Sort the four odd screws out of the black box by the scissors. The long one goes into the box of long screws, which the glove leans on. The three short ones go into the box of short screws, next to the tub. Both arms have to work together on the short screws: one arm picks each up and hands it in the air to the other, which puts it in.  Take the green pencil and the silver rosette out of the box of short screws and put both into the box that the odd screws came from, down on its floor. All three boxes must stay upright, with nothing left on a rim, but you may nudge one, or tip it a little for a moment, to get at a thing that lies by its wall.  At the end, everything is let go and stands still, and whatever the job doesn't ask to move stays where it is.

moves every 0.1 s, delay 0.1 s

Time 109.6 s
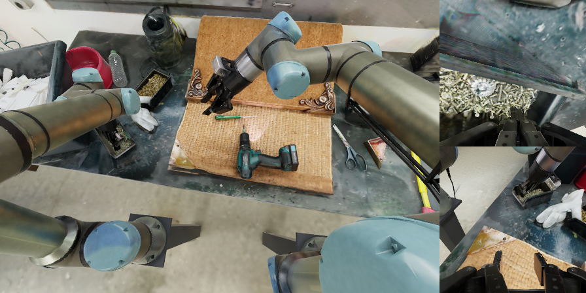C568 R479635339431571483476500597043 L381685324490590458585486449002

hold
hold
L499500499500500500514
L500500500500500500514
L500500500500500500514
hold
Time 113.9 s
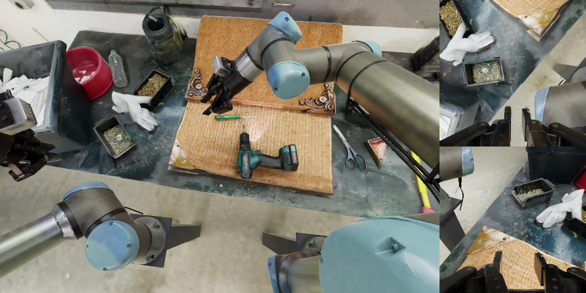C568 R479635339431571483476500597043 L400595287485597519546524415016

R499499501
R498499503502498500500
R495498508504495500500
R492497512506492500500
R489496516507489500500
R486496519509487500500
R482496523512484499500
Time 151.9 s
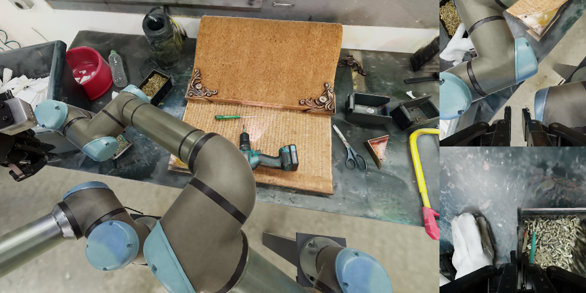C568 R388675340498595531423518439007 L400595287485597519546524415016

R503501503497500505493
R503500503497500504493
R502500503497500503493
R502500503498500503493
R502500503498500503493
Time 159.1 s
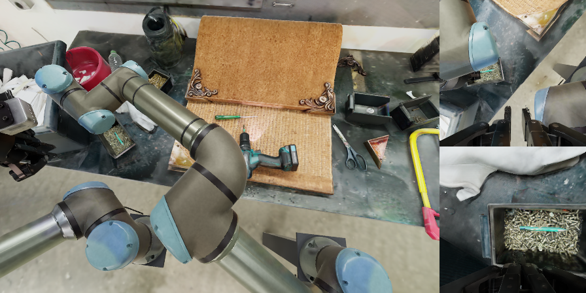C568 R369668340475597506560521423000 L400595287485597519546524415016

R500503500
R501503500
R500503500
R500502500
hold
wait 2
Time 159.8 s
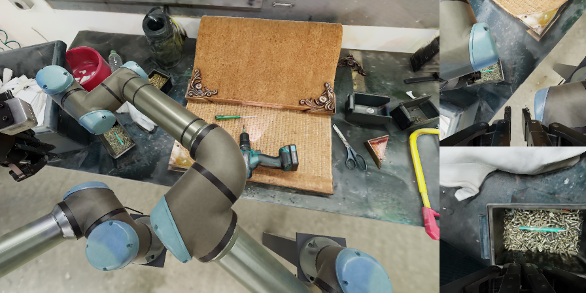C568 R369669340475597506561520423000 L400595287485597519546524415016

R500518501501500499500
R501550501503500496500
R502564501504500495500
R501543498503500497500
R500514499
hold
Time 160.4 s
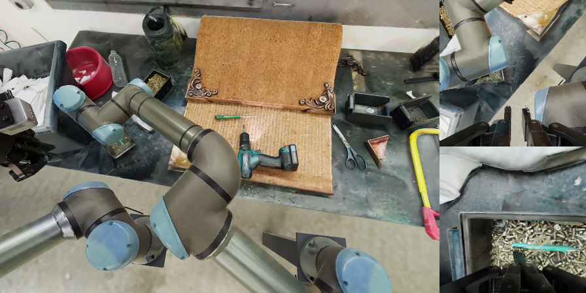C568 R370687340479597509561520424000 L400595287485597519546524415016

R498497500
R499498499
R499498499
hold
R499497500
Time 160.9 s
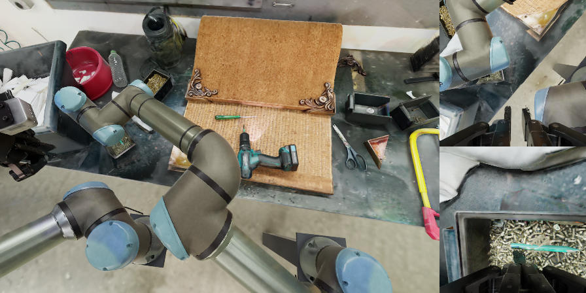C568 R369687340479597509561521424000 L400595287485597519546524415016

R499498500
R500498500
hold
hold
hold
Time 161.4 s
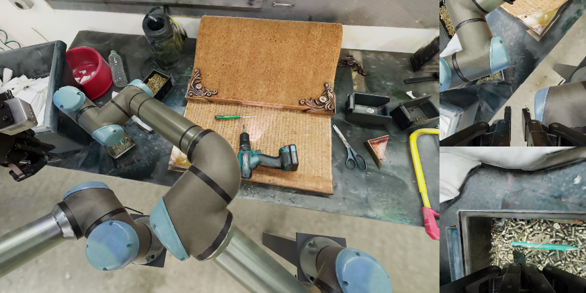C568 R369686340479597510561521424000 L400595287485597519546524415016

hold
R500502500
R500503500
R500504501
R500504500
R500505500
R500505500
R500505500
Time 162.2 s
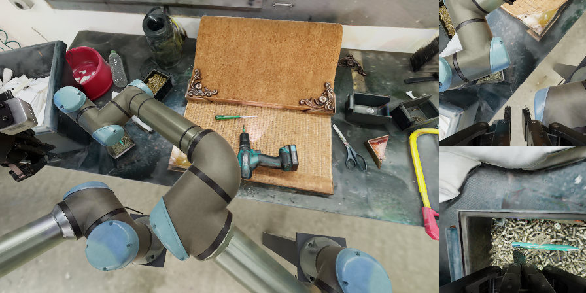C568 R369687340479597510561521424000 L400595287485597519546524415016

R500504500
R501505500
R502505500
R502503501
R503502501
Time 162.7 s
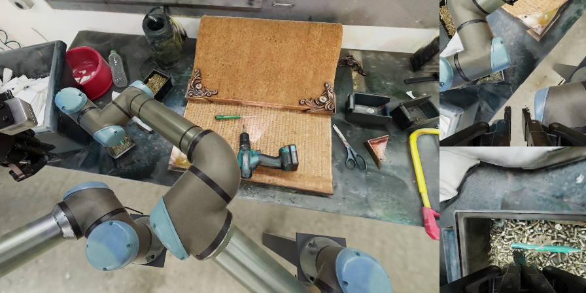C568 R369688340479597510561521424000 L400595287485597519546524415016

R503500502
R503500502
R502498503
R503498502
R503498503
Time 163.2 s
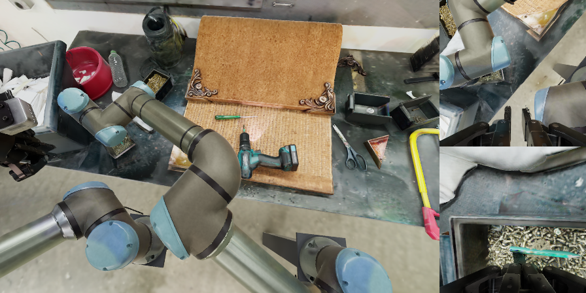C568 R370688341479597510561521424000 L400595287485597519546524415016

R503498502
R502498503
R502498502
R503497503
R503497502
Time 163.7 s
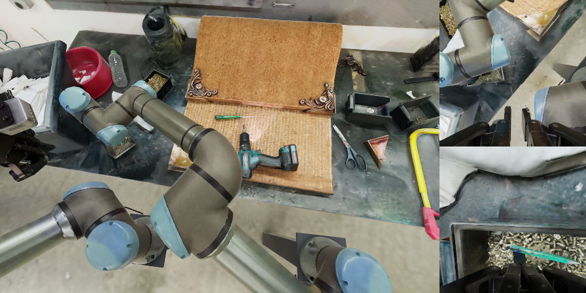C568 R371689342479597510561521424000 L400595287485597519546524415016

R503497503
R502497503
R502497503
R502497502
R502497502
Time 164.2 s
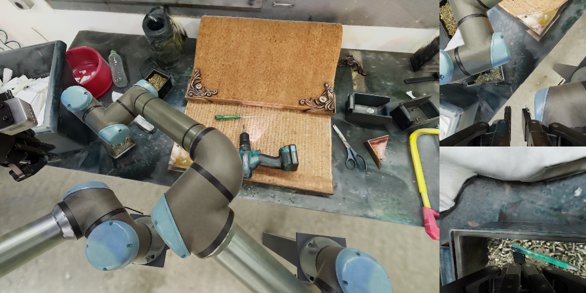C568 R372689342479597510561521424000 L400595287485597519546524415016

R502497503
R502497503
R502497503
R503497502
R503497502
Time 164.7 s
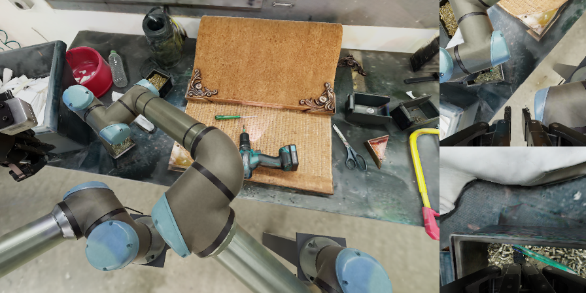C568 R373689343479597510561521424000 L400595287485597519546524415016

R503497502
R502497502
R503497502
R503497501
R503498501
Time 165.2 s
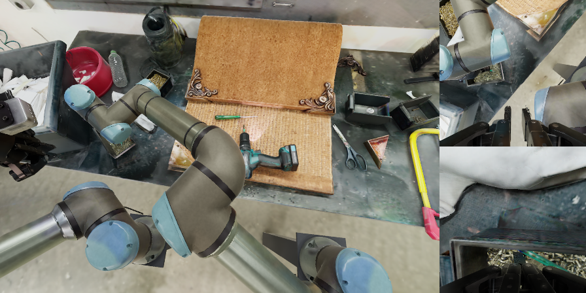C568 R375688344479597510561521424000 L400595287485597519546524415016

R503498502
R503498502
R503498502
R503498502
R503498502
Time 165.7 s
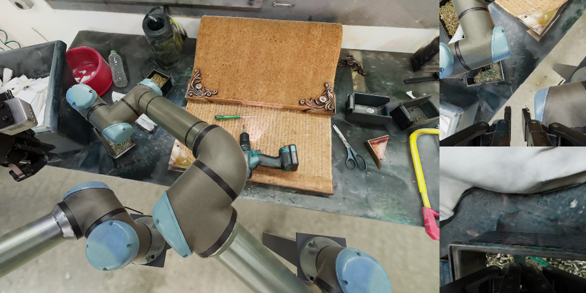C568 R375688344479597510561521424000 L400595287485597519546524415016

R503498502
R503498502
R503498502
R503498502
R503498501
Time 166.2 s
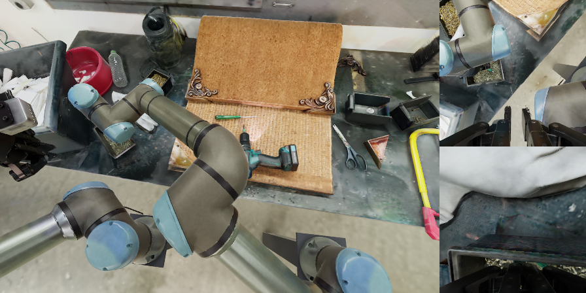C568 R377688344479597510561521424000 L400595287485597519546524415016

R502497501
R501496501
R500495501
R499494501
R499494501
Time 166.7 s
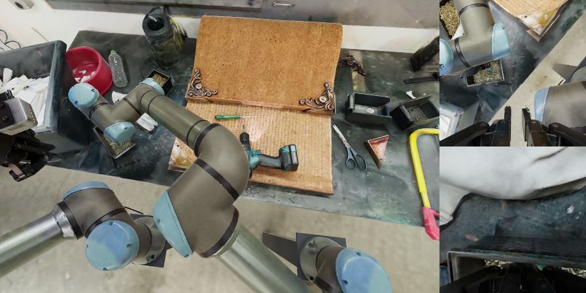C568 R377688344479597509561521424000 L400595287485597519546524415016

R498493501
R499494500
R499494500
R499495500
R499495500500500500526
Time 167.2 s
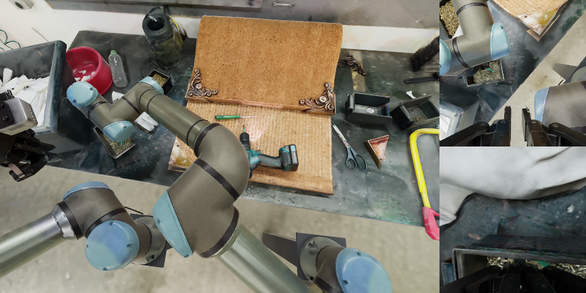C568 R377687345479597509561521424000 L400595287485597519546524415016

R499494500500500500526
R499495499500500500524
R499495499500500500511
R499494500
R499494500
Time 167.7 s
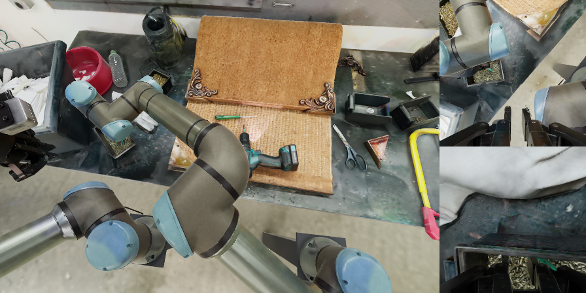C568 R377686345479597509561520424026 L400595287485597519546524415016

R499496500
R499496500
R499496500
R500497500
hold
hold
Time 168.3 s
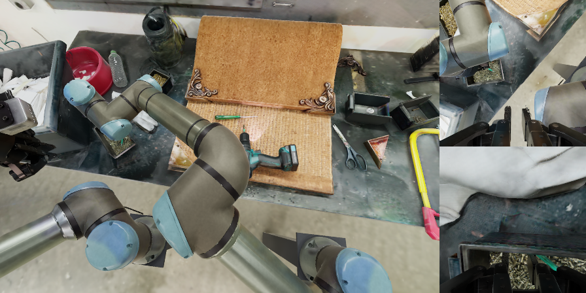C568 R377684345479597509561521424026 L400595287485597519546524415016

hold
hold
R500501499501497499500
R502502495503491496500
R505503491506483492500
R507504487508476488500
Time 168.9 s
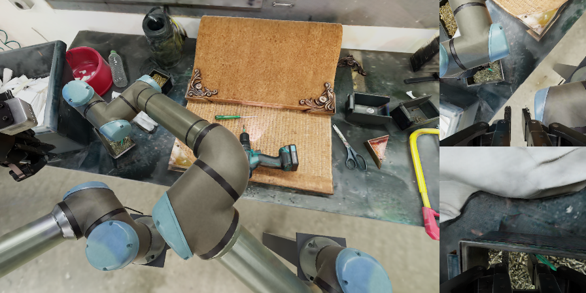C568 R377685343482598511569520431026 L400595287485597519546524415016

R509503485510472485500
R509502485509471484500
R509501486508472485500
R507499489506477488500
R505500492504484492500
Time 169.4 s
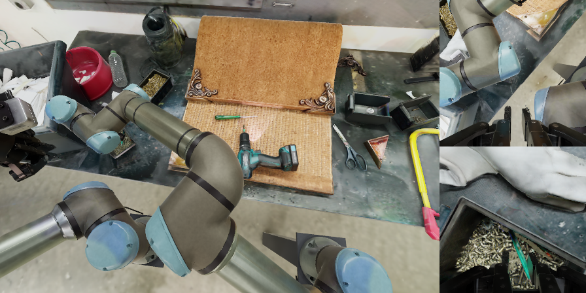C568 R381686337498598520595508469026 L400595287485597519546524415016

R502499496502493496500
hold
hold
hold
hold
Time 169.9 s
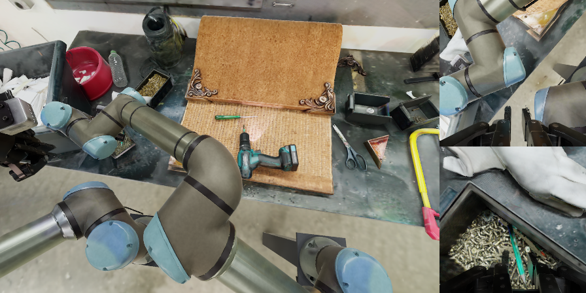C568 R382686336500598522597505475026 L400595287485597519546524415016

R500502500500500500496
R500503501
R500504501
R501505501
R500505501
R501505501
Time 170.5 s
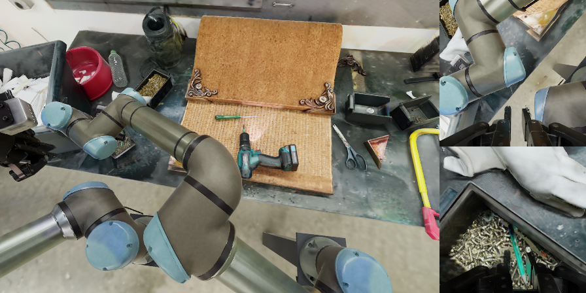C568 R381686336500598522597506475022 L400595287485597519546524415016

R501505501
R501504501
R501504501
R501505501
R500504501499500500500
R499504501498500501500
R498503501497500502500
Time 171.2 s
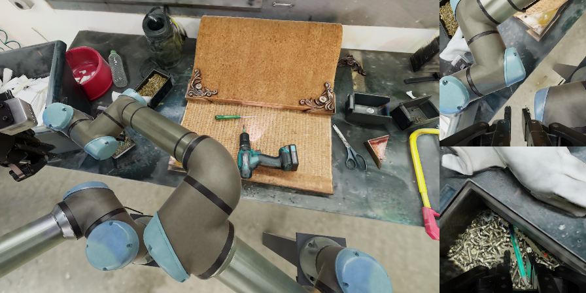C568 R381687336500598521597506475022 L400595287485597519546524415016

R499503502497500502500
R498502502
R498502502498500501500
R498502501
R499503501497500502491
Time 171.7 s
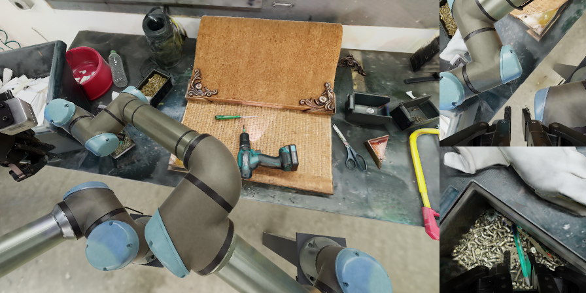C568 R380687337497598518597507475022 L400595287485597519546524415016

R499502501498500502491
R498503501497500502492
R498501501
R498500502498500502500
R499503501498500502500
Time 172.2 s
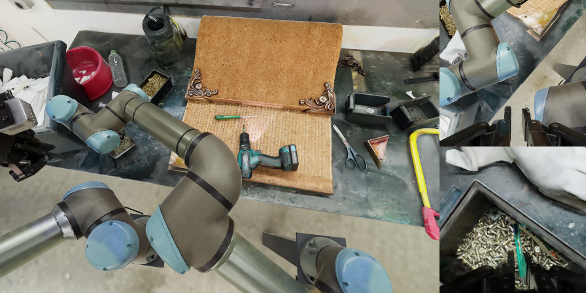C568 R379687337494599515596509475013 L400595287485597519546524415016

R498503501497500502500
hold
hold
R502503501
R502502501
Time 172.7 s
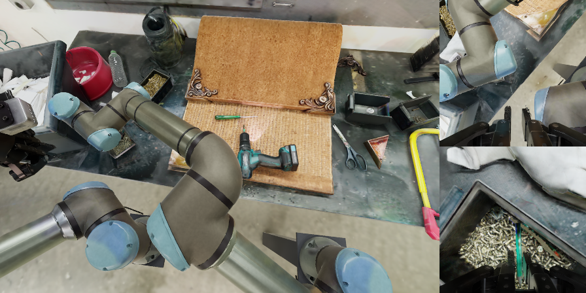C568 R378687337493599512596510475013 L400595287485597519546524415016

R501502501
hold
hold
hold
hold
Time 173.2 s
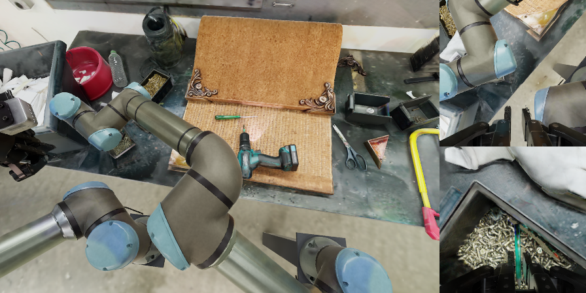C568 R378688337493599512596510475013 L400595287485597519546524415016

hold
hold
hold
R500501500
hold
hold
hold
R500501500
hold
R500502500
hold
hold
hold
R500501500
hold
R500502500
hold
R500500500
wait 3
R500501500500500500486
R500501500500500500486
R500501500500500500488
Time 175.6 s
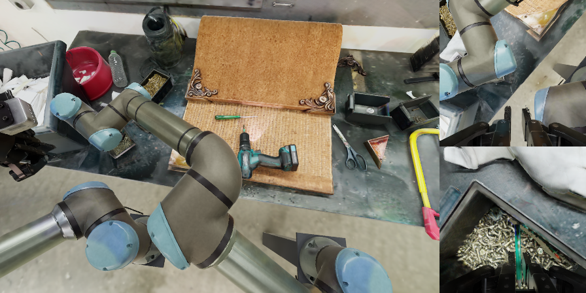C568 R378689337493599512596510475006 L400595287485597519546524415016

R500500500500500500494
R500500500500500500494
R500500500500500500494
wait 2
R500496500
R500492500
R500474500
R499455501
R502438504
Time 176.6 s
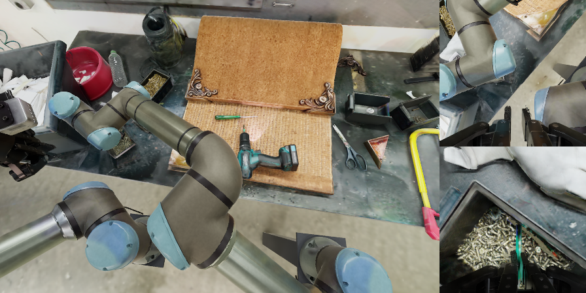C568 R378682337493599512596510475006 L400595287485597519546524415016

R506435507
R509443509
R510452510
R507473506
R503485503
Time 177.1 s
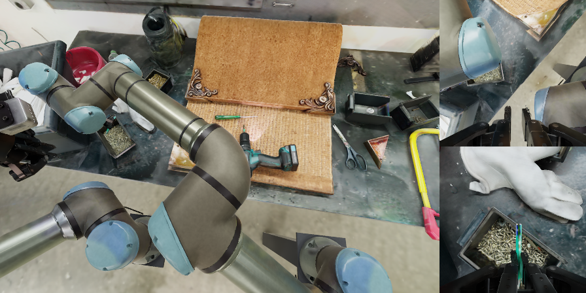C568 R382661340493599512596510475006 L400595287485597519546524415016

R499495500
R499495500
R499495500
R499497500
R499498500
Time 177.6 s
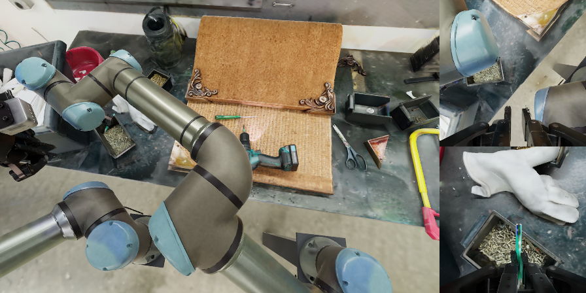C568 R382660340493599512596510475006 L400595287485597519546524415016

hold
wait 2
R504500505500501500494
R517499520500505500494
R538498543499512500494
R562495567498519501494
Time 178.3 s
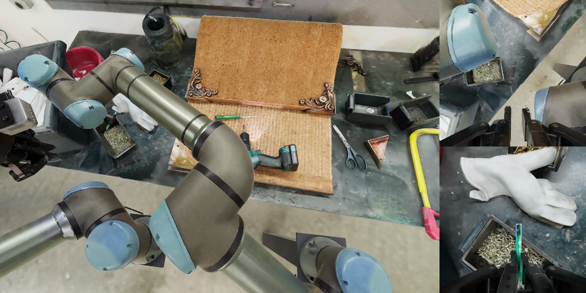C568 R387660346493599512595510469006 L400595287485597519546524415016

R584494583498524501494
R607494593498529502494
R628494597498534501494
R589496562498523501494
R601495560498525501494
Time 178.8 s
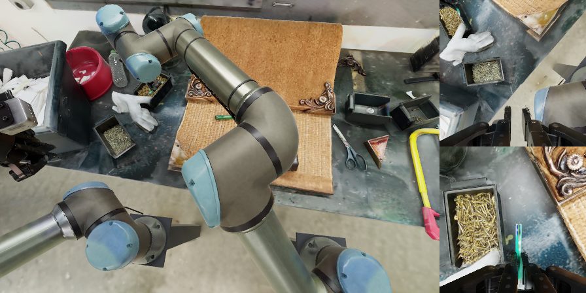C568 R433658385497599511572510431006 L400595287485597519546524415016

R628495562498530502494
R614496554499527502494
R621496543499528502494
R644497537498534502494
R629497532498530501494
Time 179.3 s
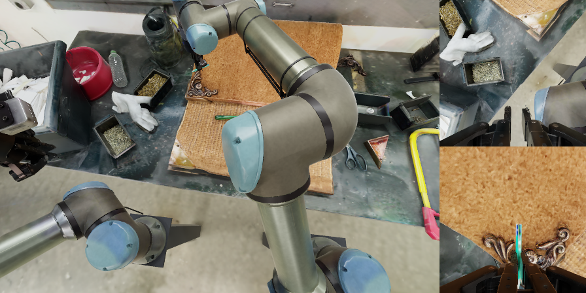C568 R488656407498600509535509407006 L400595287485597519546524415016

R629498518498530502494
R646499506498534502494
R632499504498531502494
R624499491499530502494
R634500478499533502494
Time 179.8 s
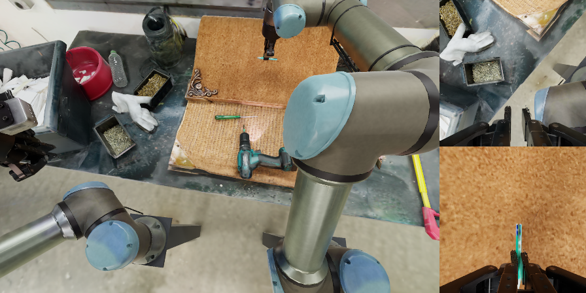C568 R542656410499600507491507401006 L400595287485597519546524415016

R619501478499529502494
R606500469499528502494
R610502458499531502494
R598502462499528502494
R583502459499525502494
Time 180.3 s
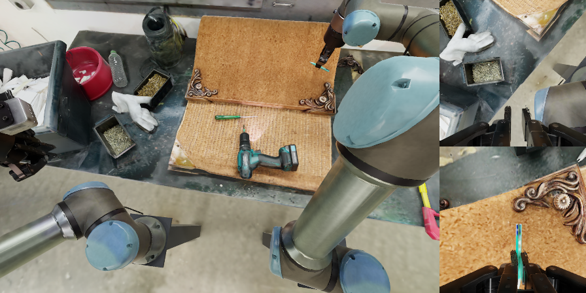C568 R600656394499600505442504419006 L400595287485597519546524415016

R582504451499526502494
R602505433499533502494
R580504439500528502494
R561503448500523502494
R543503460500517501494
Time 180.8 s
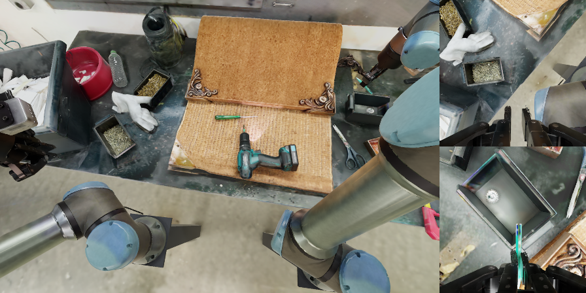C568 R634658370498600505415500448006 L400595287485597519546524415016

R525502475500510501494
R511501489500504500494
R504500497
hold
hold
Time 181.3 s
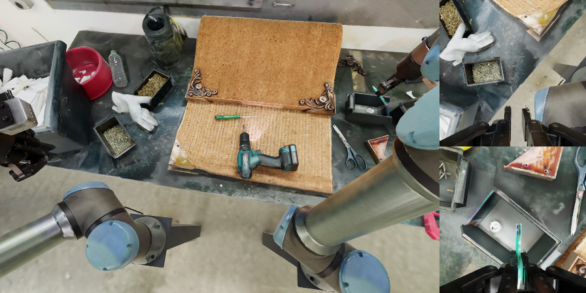C568 R640658364498600505410500456006 L400595287485597519546524415016

hold
R501519501
R502559502
R500595500
R498588497
R497547496
R499514498
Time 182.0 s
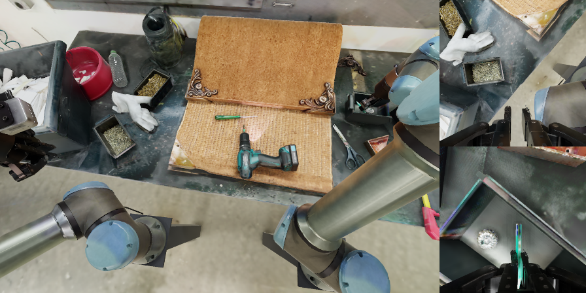C568 R640687364498600505410500456006 L400595287485597519546524415016

hold
hold
hold
R500501500499500500514
R500501500500500500510
R500500500500500500510
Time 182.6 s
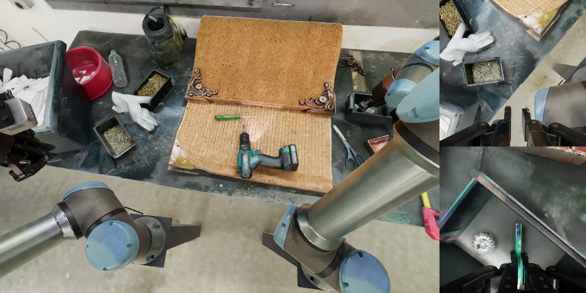C568 R640687364498600504410500456017 L400595287485597519546524415016

hold
hold
hold
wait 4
R500496500
R500491500
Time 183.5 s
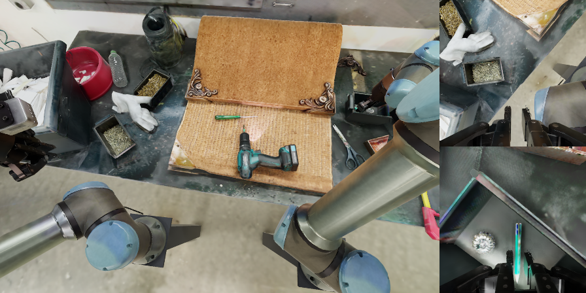C568 R640687364498600505410500456016 L400595287485597519546524415016

R500476500500500500516
R500464500500500500516
R500455500500500500536
R500454500500500500522
R500453500500500500540
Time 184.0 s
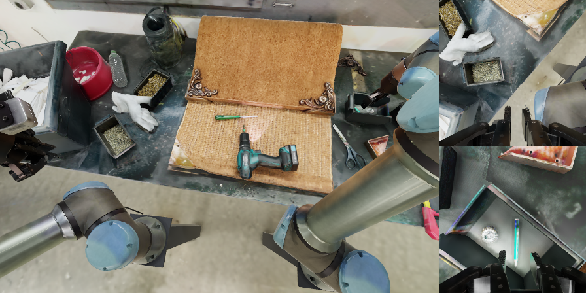C568 R640672364498600505410500456047 L400595287485597519546524415016

R500453500500500500528
R500460500500500500535
R500467500500500500524
R500482500500500500511
R500492500
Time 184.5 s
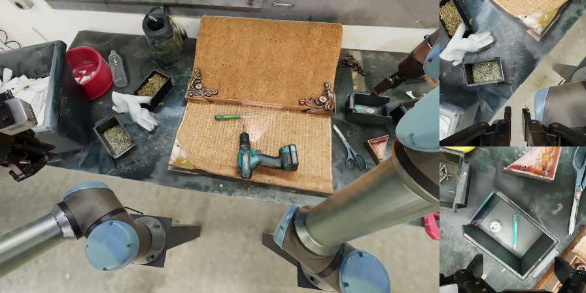C568 R640655364498600505410500456087 L400595287485597519546524415016

hold
hold
hold
hold
hold
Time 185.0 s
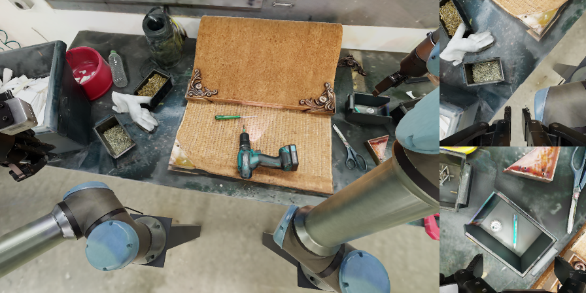C568 R640655364498600505410500456087 L400595287485597519546524415016

hold
hold
hold
hold
hold
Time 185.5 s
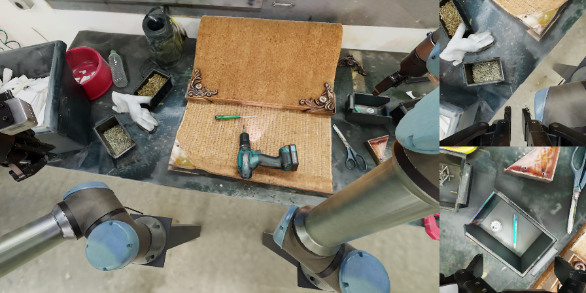C568 R640655364498600505410500456087 L400595287485597519546524415016

hold
hold
hold
hold
hold
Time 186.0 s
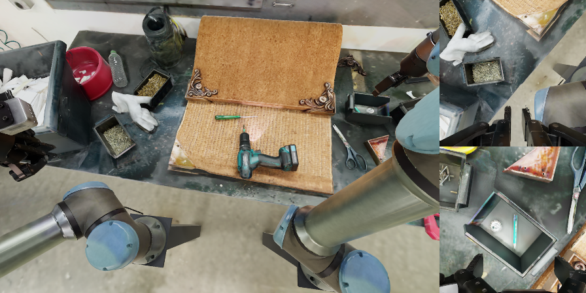C568 R640655364498600505410500456087 L400595287485597519546524415016

done
